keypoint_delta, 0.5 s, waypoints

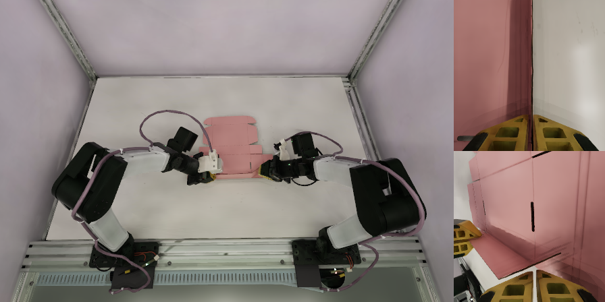R 118 814 370, -75 64 16, 65 76 -2, 0. L -49 824 361, 66 75 -1, 1 -2 -100, 1. Camera 852, 0 87 49, 100 0 0

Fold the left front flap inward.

R481499520500499509500499510 L500500500500500504500500495
